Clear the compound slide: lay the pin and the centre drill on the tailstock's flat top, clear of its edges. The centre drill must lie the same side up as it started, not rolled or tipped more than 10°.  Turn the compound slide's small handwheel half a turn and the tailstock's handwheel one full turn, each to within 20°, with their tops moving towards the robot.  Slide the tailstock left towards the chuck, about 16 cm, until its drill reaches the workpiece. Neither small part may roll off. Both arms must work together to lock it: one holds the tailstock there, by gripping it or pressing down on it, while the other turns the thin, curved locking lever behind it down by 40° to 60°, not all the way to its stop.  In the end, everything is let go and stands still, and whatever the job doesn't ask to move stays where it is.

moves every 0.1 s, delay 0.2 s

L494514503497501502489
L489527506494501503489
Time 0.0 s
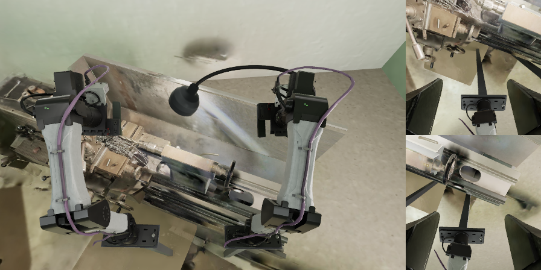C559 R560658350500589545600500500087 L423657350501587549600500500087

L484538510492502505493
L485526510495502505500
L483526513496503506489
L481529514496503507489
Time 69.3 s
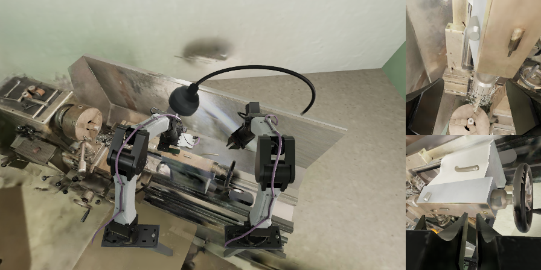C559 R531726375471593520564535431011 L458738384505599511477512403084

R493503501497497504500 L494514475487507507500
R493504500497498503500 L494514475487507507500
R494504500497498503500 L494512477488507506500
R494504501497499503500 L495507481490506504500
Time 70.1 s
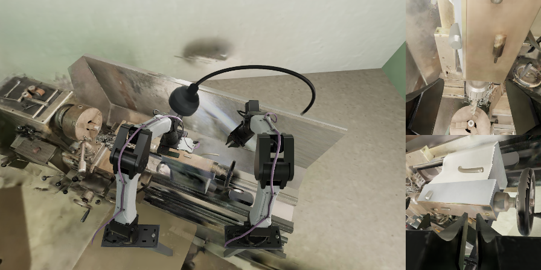C559 R530726376470593521565536433011 L458742380501600503471504404084

R495504500497499503500 L496500490495501502500
R496502499 L496500490495501502500
R498500499 L496500490495501502500
L496500490495501502500
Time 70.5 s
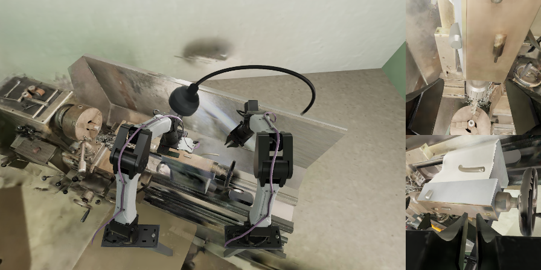C559 R529727377467593518565536433011 L458742380501600503471504404084

L497501491496501502500
L498501493497501501500
L499501496
L499501497
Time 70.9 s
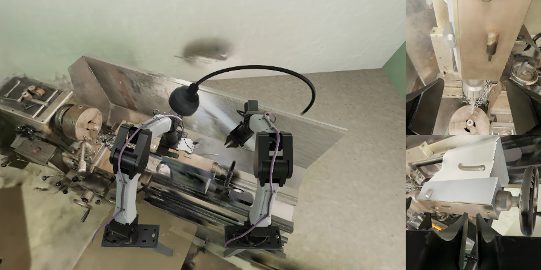C559 R529727376467593518565536433011 L457741379500600500471500404084

L499501497
L500501498
L500501498
L500501498
L500501498
L500501498
L500501498
L500501498
L497513498
L495525497
L495535497
L497539499
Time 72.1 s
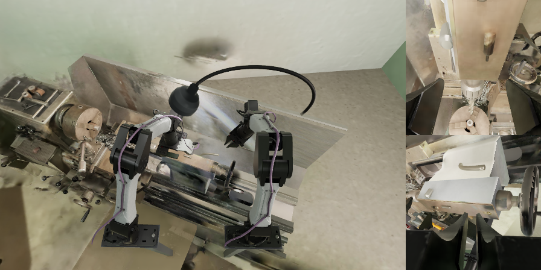C559 R529727376467593517565536433011 L457743378500600499470498405084

L499528504
L501515507504500498500
L500507504503499499466
L499505503503499499466
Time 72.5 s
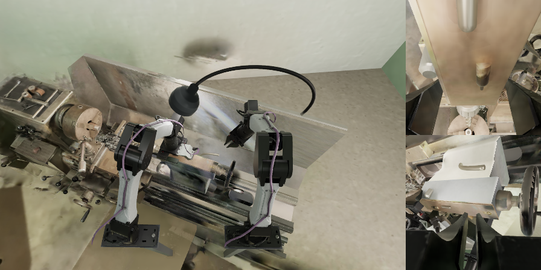C559 R529727376467593517565536433011 L456752377498600497469496405084

L498505500501499499479
L497505499501499499479
L498505499501499499479
L498505499
L498505499
R488506505501495502500 L491505502
R476511510501491504500 L485505505
R465516514501487505500 L475505508
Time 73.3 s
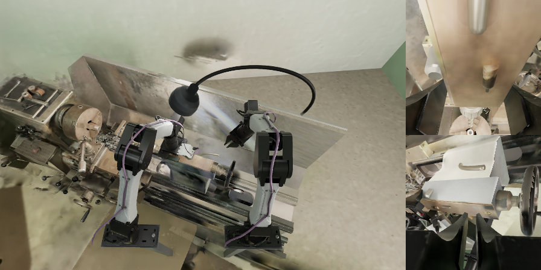C559 R528727377466593517565536433011 L457752378499600498469498405072

R461517515502485506500 L466505512
R461515516503484507500 L456505516
R463514517503485507500 L450505519
R463514517503485508500 L446505521
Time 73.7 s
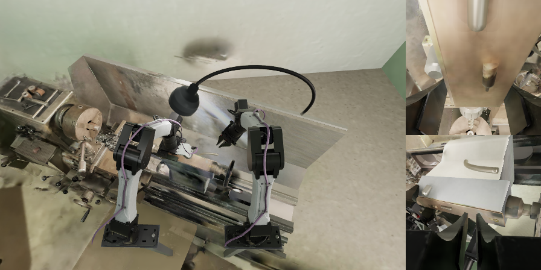C559 R517733380460591511572539443011 L454752379502600497468498405072

R463514515502485508500 L445505521502499503490
R463515512501485507500 L446505521502499504490
R463515510500485507500 L448506520502499504490
R463515507499486506500 L450506519502499504490
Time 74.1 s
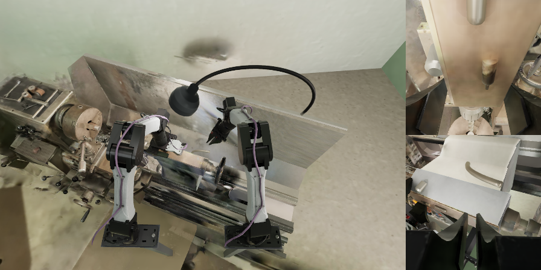C559 R505739387452587507577546456011 L442752383504600497468498405072

R464515505499488506500 L451506519502499504490
R466515503498491505500 L453506518502499504490
R467515503498493504500 L454506518502499504490
R478510501498496502500 L464506514502499504490
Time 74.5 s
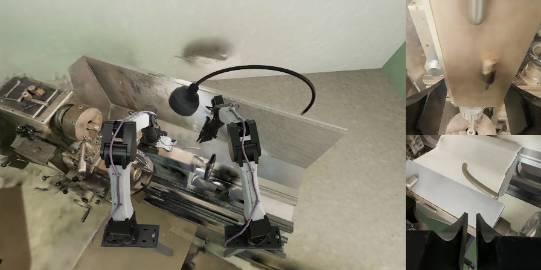C559 R493744391447585501580551467011 L430752387504600497468498405072

R480509500497498501500 L468506513502499504490
R482508500497500501500 L471506511502499504490
R481509503 L473506510502499503490
R485509499497501501500 L478506509502499503490
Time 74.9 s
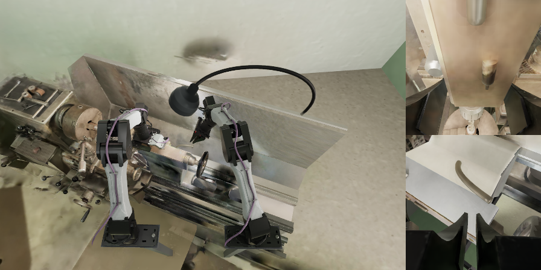C559 R486746393445584500580552472011 L423752390503600497468498405072

R487509498496501500500 L479506508502499503490
R489507499496502500500 L481506507502499503490
R489506501497502500500 L482506507502499503490
R490507499497502500500 L482506507502499503490
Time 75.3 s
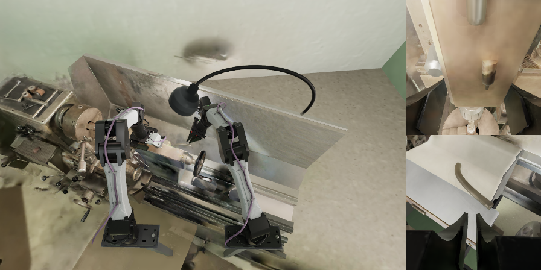C559 R481749394445584499581553473011 L420752391503600497468498405072

R490507498497502500500 L481506507502499503490
R491508498496502500500 L481506508502499503490
R490508499497502500500 L481506508502499504490
R493507499497502500500 L482506507502499504490
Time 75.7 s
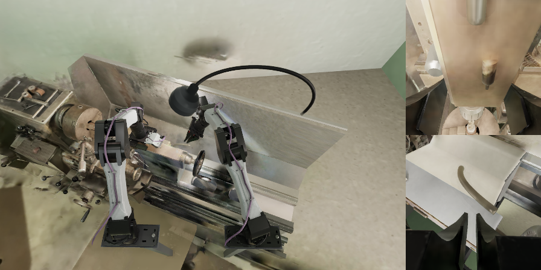C559 R479750395445583499580553473011 L419752391503600497468498405072

R496505497497502500500 L483506507503498503490
R497504498497502500500 L484506506503498503490
R498503498497502500500 L484507506503498503490
R498503498497502500500 L484506506503498504490
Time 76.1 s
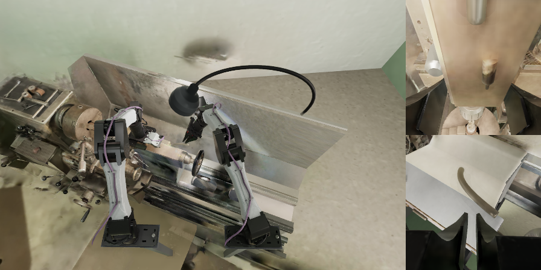C559 R477750395445583498580553472011 L418752392503600497468498405072

R499504497497502499500 L485507506503498504490
R499505497497502499500 L484507506503498503490
R499505497497502500500 L484507506503498503490
R498505497498502500500 L485507506503498503490
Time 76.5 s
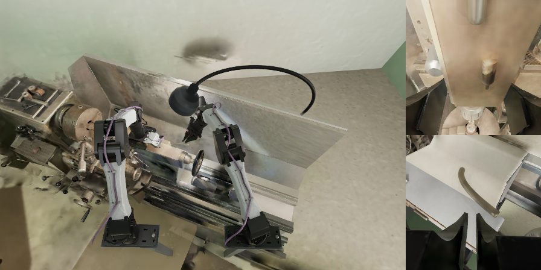C559 R477750395445583498580553472011 L418752392503600497468498405072

R499505497498502500500 L485507506503498504490
R499505497498502500500 L484507506503498504490
R498505497 L484507506503498503490
R498505497 L484507506503498503490
R499505497 L485507506503498504490
R499505497 L485506506503498504490
R499505497 L484507506503498503490
R499505497 L484506506503498503490
R499505497 L485507506503498503490
R499505497 L484507506503498504490
R499505497 L484507506503498504490
R499505497 L484507506503498503490
R499505497 L484507506503498503490
R499505497 L485507506503498504490
R499504498 L485507506503498504490
R498502499 L484507506503498503490
R498501500 L484507506503498503490
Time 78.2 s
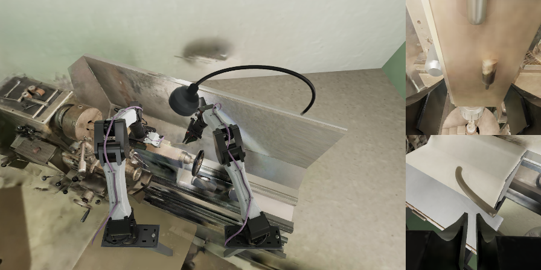C559 R477751394445584497580551470011 L418752392503600497468498405072

R498500500 L484506506503498504490
R499505499 L491505503503498504490
R500509497 L498503500503498503490
R504514496 L498503500503498503490
R507515497 L496504500503498504490
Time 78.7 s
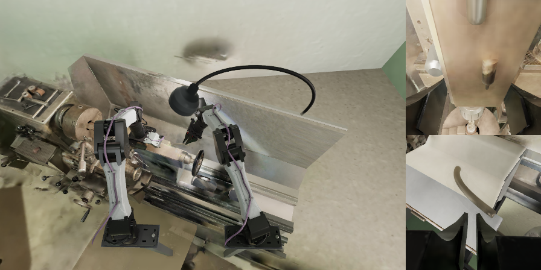C559 R478753393446584496580551469011 L418752392503600497468498405072

R508514501 L495504500502498503490
R508513504504500501500 L495504500502498503490
R508513507505500501500 L495504500502498503490
R509516508505500501500 L495504500502498503490
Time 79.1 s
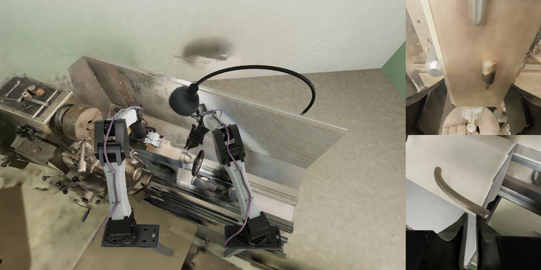C559 R479759389446584493581549467011 L418752392503600497468498405072

R510521506504500501500 L495504500502498503490
R510526505503500501500 L495504500502498503490
R509529503 L495504500502498503490
R507529502 L495504500502498502490
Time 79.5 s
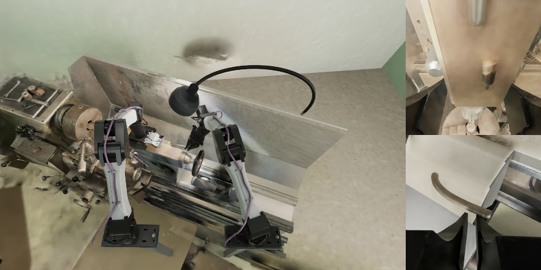C559 R480763390446584496580550468011 L418752392502600497468498405072

R506524503 L495504500502498502490
R505515505 L495503500502498502490
R504511507503499501500 L495504500502498502490
R503509508504499501500 L495504500502498502490
